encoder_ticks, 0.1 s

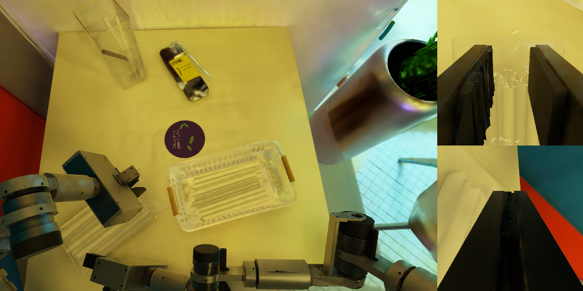R joints 134 -112 -145 -68 11 27 -70, 162 233 65, 24 88 -41, 11 40 91, 0. L joints 50 103 -56 -107 -22 114 -19, 314 121 120, 15 -23 -96, -82 -57 1, 20. Camera 190 -35 750, 32 -8 -94, -9 -99 5
3575,779,393,1275,2170,2357,1246,0,2620,3225,1408,829,1795,3344,1836,20

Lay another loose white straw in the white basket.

3579,778,396,1273,2177,2376,1245,0,2656,3194,1452,878,1800,3249,1835,19
